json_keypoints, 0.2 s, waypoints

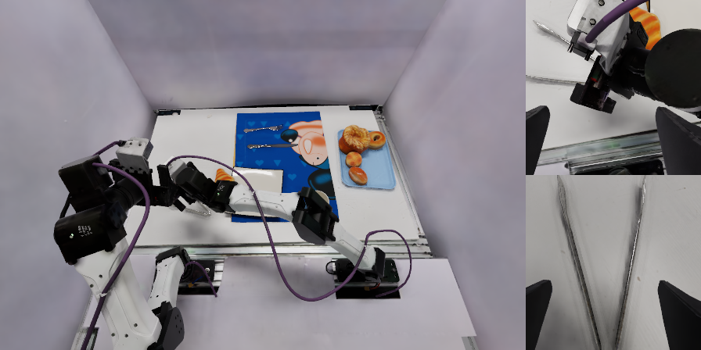R 248 318 145, 46 76 -46, 85 -52 -1, 84. L 166 306 335, 80 -13 -58, -16 -99 1, 81. Camera -122 23 863, 51 2 -86, 0 -100 -2
{"right": {"points": [192.9, 226.8, 200.5, 203.7, 344.9, 145.2, 292.4, 290.4, 144.2]}, "left": {"points": [69.5, 321.3, 404.8, 158.1, 256.0, 335.4, 173.8, 355.4, 334.8]}}

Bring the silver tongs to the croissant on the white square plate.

{"right": {"points": [199.6, 241.1, 143.3, 208.9, 356.0, 81.3, 298.1, 301.3, 81.6]}, "left": {"points": [69.3, 320.7, 404.4, 157.9, 255.1, 335.3, 173.9, 354.6, 334.7]}}
